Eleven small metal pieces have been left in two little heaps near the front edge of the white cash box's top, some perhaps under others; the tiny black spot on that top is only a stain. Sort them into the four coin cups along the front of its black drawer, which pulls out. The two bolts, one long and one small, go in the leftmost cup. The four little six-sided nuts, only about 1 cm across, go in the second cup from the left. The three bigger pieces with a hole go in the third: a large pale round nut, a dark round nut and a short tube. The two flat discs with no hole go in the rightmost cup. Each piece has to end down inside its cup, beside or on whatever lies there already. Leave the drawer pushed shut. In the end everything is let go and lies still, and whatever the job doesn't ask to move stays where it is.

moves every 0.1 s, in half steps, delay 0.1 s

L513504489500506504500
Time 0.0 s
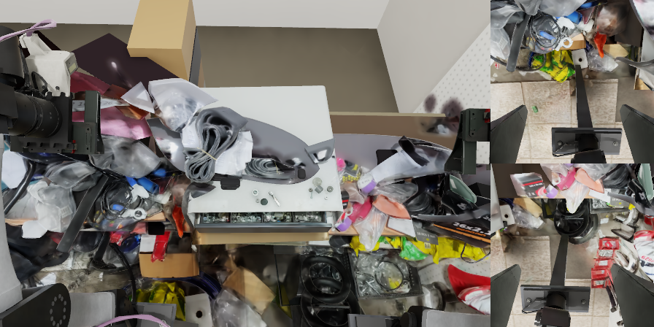C561 R602625314501587549600500499087 L425624325501587550600501496087

L529508480500514508500
L565516452503532520489
L590518431510546530489
L609522414512556535484
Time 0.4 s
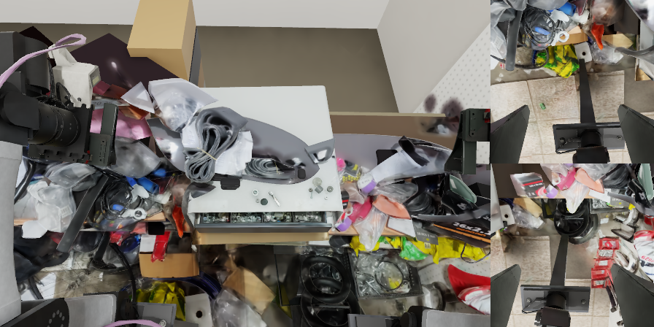C561 R602625314501587549600500499087 L434628320503588547598505483080

L607528414514556539490
L608544426514554543484
L609554440515552545489
L608562456516548543487
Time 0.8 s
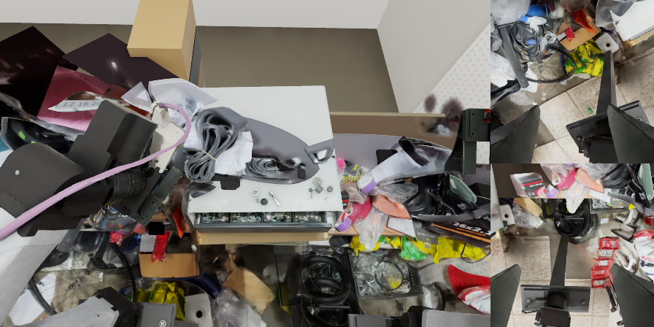C561 R602625314501587549600500499087 L457635304507587548579525444060

L610566468518546539493
L613576482518544539490
L615582488516548537493
L612588498514550537490
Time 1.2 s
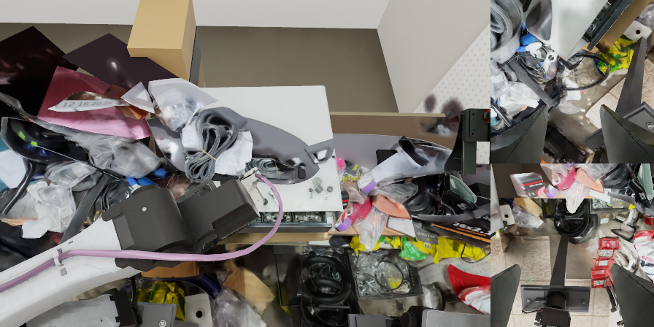C561 R602625314501587549600500499087 L479648297505586551549542424047

L608590502514554539493
L592582505512552537492
L580572506510548536500
L554546507509538526500
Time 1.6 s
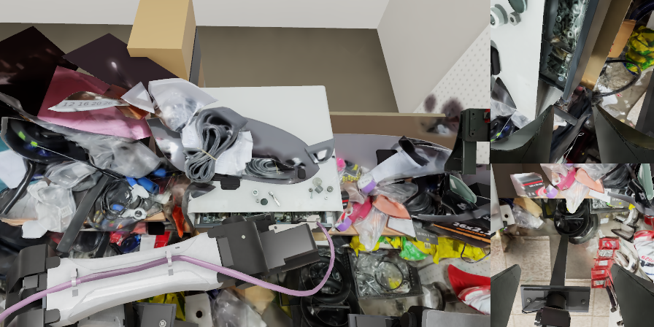C561 R602625314501587549600500499087 L499664296505585553519551416036

L538526506507528520500
L520506507507518512500
L514498505506510506500
L512492505506508500500
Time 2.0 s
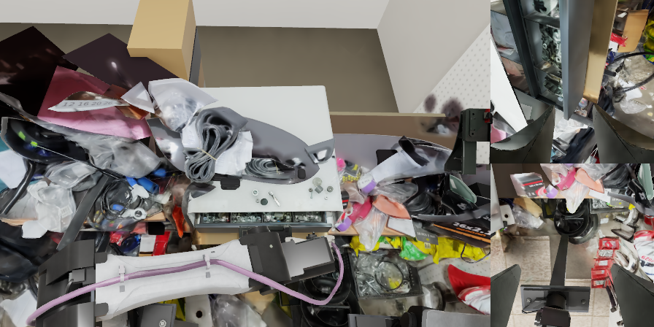C561 R602625314501587549600500499087 L504671296503585553503553415035

L512490505506506500500
L510490503506504500500
L508492504506504500500
L508492504
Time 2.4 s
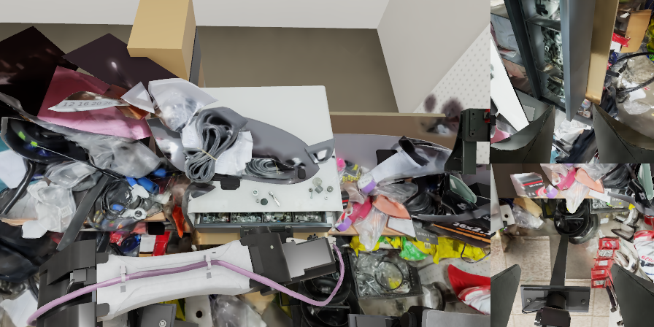C561 R602625314501587549600500499087 L504670297503584554501554416035

L508494504
L506494502
L506496502
L506496502
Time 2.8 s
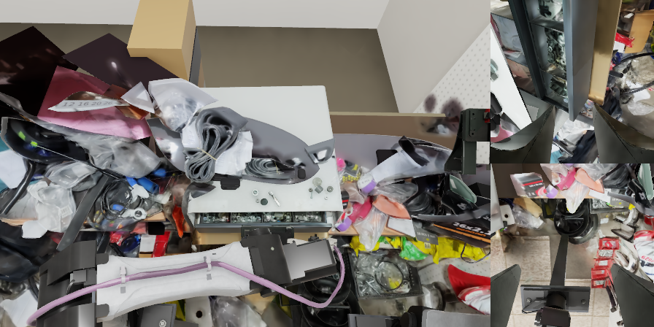C561 R602625314501587549600500499087 L505670297504583555500555417035

L504498500
hold
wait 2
L500514506
L501528514
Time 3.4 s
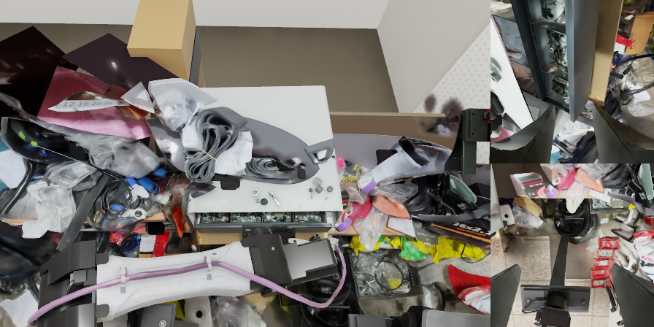C561 R602625314501587549600500499087 L506669297505583555501555417035

L495548522498496502500
L483566527496496508500
L474570531497496512500
L471564528495498512500
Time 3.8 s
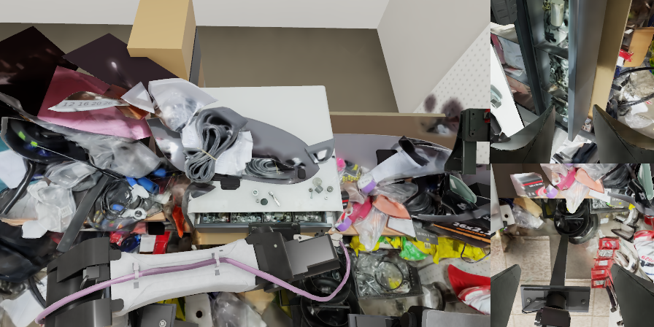C561 R602625314501587549600500499087 L509675301508582557504557418035

L473558524495500510500
L475556523495500510500
L475552519495500510500
L475550515493500510500
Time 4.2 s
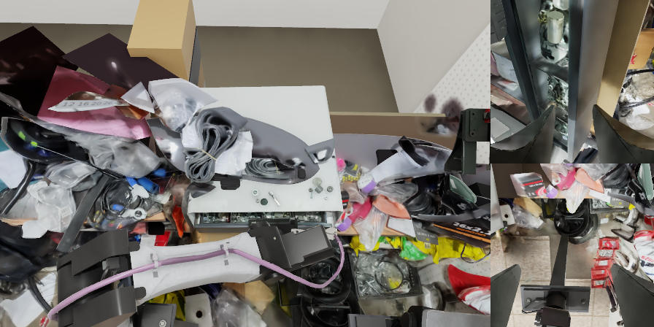C561 R602625314501587549600500499087 L509681305507581558504557418035

L474538507492500508500
L474528501492500508500
L476524497492500508465
L476524497492498508465
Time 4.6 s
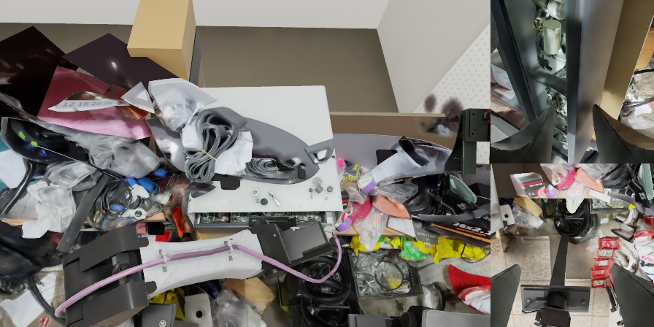C561 R602625314501587549600500499087 L509684306507582556503556417029

L474516507498496508478
L474516507498496508478
L476516505498498508478
L476516505498498508490
L476516505498498508490
L476516501494498508490
L476516495488498507490
L477516479476498507490
L476518465464500508490
L479518449452500507490
